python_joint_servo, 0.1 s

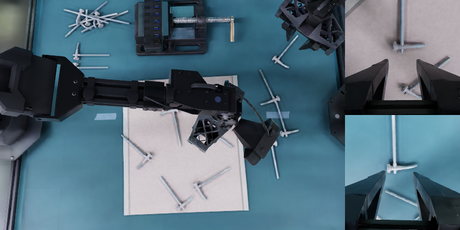R joints -43 -10 42 0 57 89, 182 -281 87, 0 0 -100, -68 -74 0, 30. L joints -2 41 -32 0 81 33, -23 -65 76, 0 3 -100, -81 59 1, 29. Camera -159 4 784, 22 3 -97, 0 -100 -3
right.servo_j([-0.755, -0.172, 0.739, -0.008, 1.001, 1.555])
right.gripper.move(0.030)
left.servo_j([-0.040, 0.710, -0.560, -0.006, 1.418, 0.582])
left.gripper.move(0.029)

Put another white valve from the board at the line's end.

left.servo_j([-0.048, 0.747, -0.587, -0.006, 1.408, 0.586])
left.gripper.move(0.030)
